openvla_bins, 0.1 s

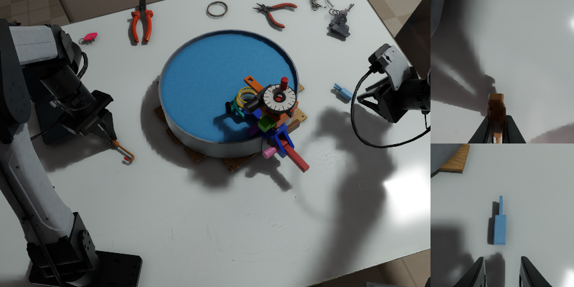R 320 -102 816, -46 -10 88, 72 -63 30, 27. L -231 -13 842, 37 64 67, 61 -71 35, 10. Camera 737, -7 -47 -88

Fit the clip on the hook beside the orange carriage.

126 128 131 128 128 128 80 128 128 128 128 128 128 0
